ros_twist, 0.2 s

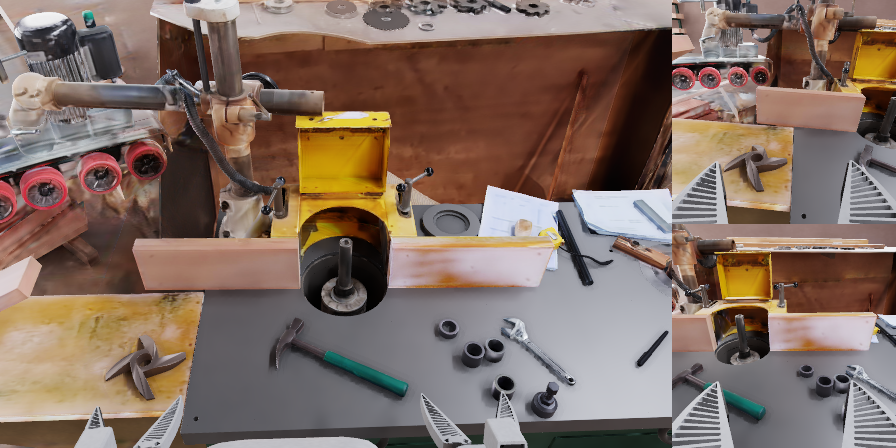R 341 -256 222, 93 1 -36, 0 -100 -1, 119. L 352 270 213, 93 5 -37, 7 -100 6, 119. Camera -116 -17 1030, 74 -4 -67, -5 -100 1

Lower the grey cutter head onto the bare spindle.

right_twist: {linear: {x: 0.000, y: 0.000, z: 0.000}, angular: {x: 0.00, y: 0.00, z: 0.00}}
right_gripper: {position: 0.119}
left_twist: {linear: {x: 0.110, y: 0.119, z: -0.170}, angular: {x: -0.14, y: 0.10, z: 0.62}}
left_gripper: {position: 0.119}
